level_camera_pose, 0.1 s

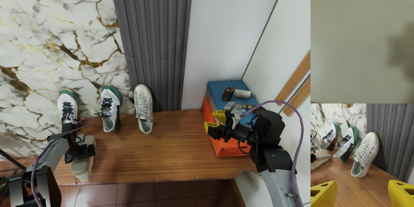R 207 484 377, -73 17 66, 67 1 74, 57. L -392 795 380, -1 98 18, 96 -4 28, 85. Camera 872, -1 72 69, 100 2 0
R552621344427517566567501574057 L402699345499598518596496528085

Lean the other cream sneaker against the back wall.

R547624344423516561562501578058 L406689343501597524595492529044
